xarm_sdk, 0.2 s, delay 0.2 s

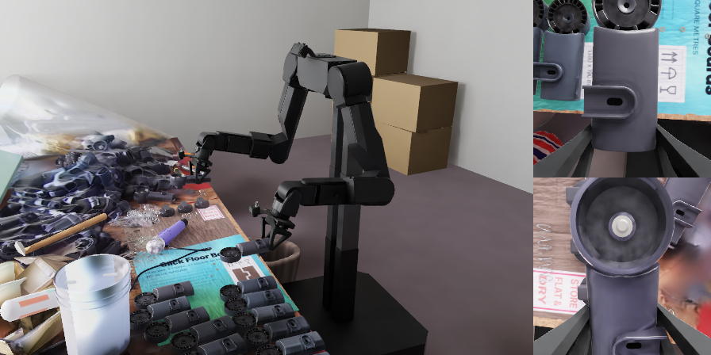R 557 -251 106, 34 7 -94, 14 -99 -3, 56. L 455 363 100, 42 3 -91, 8 -100 0, 53. Base. Camera 897 1608 796, -31 -89 -34, -94 33 0
right.set_servo_cartesian([557.1, -250.7, 106.5, -178.4, -20.3, 7.2])
right.set_gripper_position(474)
left.set_servo_cartesian([454.9, 363.0, 99.7, 180.0, -24.6, 4.4])
left.set_gripper_position(455)
base.move(0.0, 0.0, 0.0)

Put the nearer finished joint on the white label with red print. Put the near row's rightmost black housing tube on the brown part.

right.set_servo_cartesian([545.7, -220.0, 107.7, -178.6, -20.7, 23.7])
right.set_gripper_position(127)
left.set_servo_cartesian([460.2, 340.8, 107.0, 180.6, -24.4, 2.5])
left.set_gripper_position(112)
base.move(-0.2, 0.0, 0.0)
